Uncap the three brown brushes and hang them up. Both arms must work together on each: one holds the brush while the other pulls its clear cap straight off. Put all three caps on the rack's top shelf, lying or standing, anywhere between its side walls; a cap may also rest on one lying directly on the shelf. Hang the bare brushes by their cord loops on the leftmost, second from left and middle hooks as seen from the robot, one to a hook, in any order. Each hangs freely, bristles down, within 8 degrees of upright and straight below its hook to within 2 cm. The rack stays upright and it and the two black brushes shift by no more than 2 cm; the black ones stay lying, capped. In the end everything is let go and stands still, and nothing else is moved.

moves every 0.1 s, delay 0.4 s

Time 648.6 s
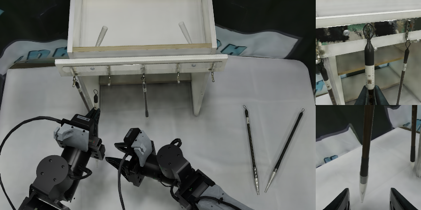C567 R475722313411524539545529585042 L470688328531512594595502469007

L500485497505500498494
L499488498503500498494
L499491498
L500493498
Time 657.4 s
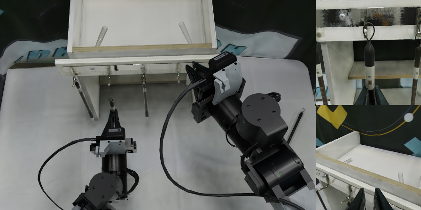C567 R520652338449510586586507550012 L478698332496489599600502504007

R499493528501505499490 L497497507
R499493527501505499490 L497496508
R499490529503505500490 L496495509
R500496525502504499490 L497495509
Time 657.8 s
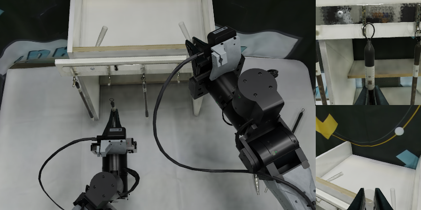C567 R520646348454508588589506546012 L478699333496490599600502504007

R500501521 L499494507
R501499517 L500493506
R502499514 L500492505
R502499512 L500492504
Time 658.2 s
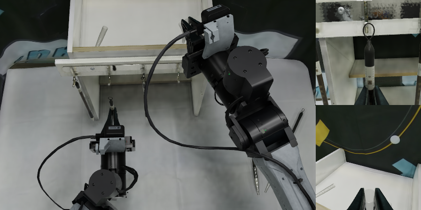C567 R518643357457507590590505542012 L477700334496490599600503504007

R501500510 L500492504
R500501510 L499492504
R500501510 L499494504
R500502510 L500497502
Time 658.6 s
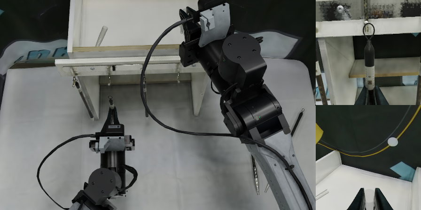C567 R517644362459507591591505541012 L477700335497490599600504504007

R501501507
R501502504
R502500502
R502499502
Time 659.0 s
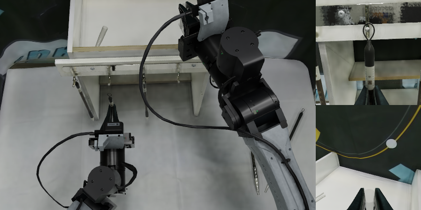C567 R517643365459507591591505540012 L477699336496489599600503504007

R502499502
R501499502
hold
hold
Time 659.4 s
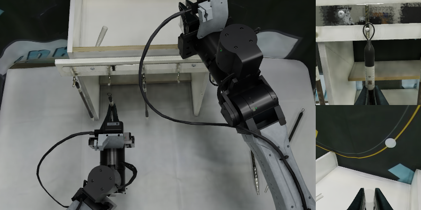C567 R517644366460507591592505540012 L477699336497489599600502504007

hold
hold
hold
hold
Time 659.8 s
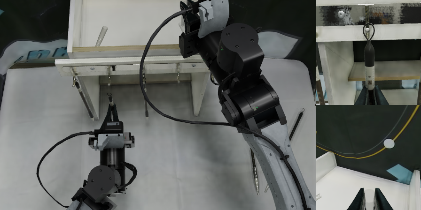C567 R518644367460507591592504539012 L477699336497489599600502504007

hold
R500507500497500499490 L499501503
R500516500494500498490 L498501506500499500494
R500527501490501496490 L498501508
R500536501487501494490 L497501509500498500494
R500542502485501493490 L497501506
R500544502484501493490 L497501503
R501539501485501493490 L497500501
